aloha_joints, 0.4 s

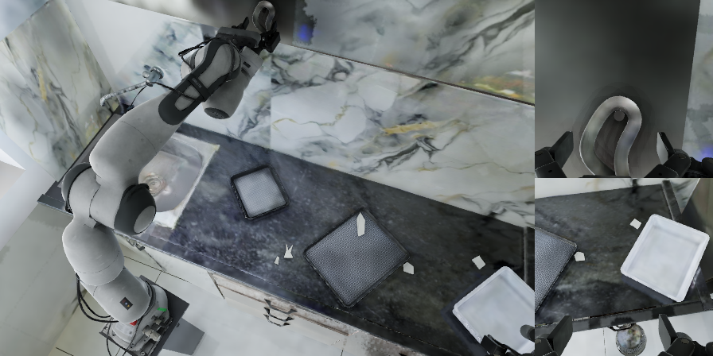R joints -2 -65 -9 -162 -6 127 -6, 348 -526 599, 50 -1 -87, -1 -100 1, 89. L joints -12 13 11 -79 136 167 -145, 822 426 895, 98 14 15, 13 -99 11, 89. Camera 15 -30 1534, 44 24 -86, 48 -88 0
[-0.204, 0.223, 0.195, -1.381, 2.375, 2.910, -2.524, 1.00, -0.035, -1.135, -0.161, -2.834, -0.107, 2.218, -0.108, 1.00]

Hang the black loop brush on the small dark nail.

[-0.227, 0.085, 0.194, -1.522, 2.279, 2.894, -2.397, 1.00, -0.035, -1.135, -0.161, -2.834, -0.107, 2.218, -0.108, 1.00]
